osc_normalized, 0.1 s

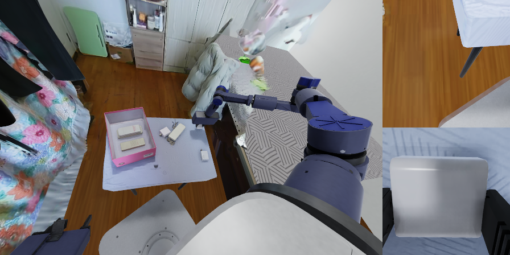R 463 -554 48, 12 -7 -99, -50 -87 1, 39. L 346 160 117, 54 -34 -77, -53 -85 1, 82. Base. Head -40 62. Camera 205 -47 746, 32 -51 -80, -59 -76 25

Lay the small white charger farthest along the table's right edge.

[-0.004, 0.000, -0.008, 0.000, 0.000, 0.000, 0.31, 0.000, 0.000, 0.000, 0.000, 0.000, 0.000, -1.00, 0.000, 0.000, 0.000, 0.000, 0.000]
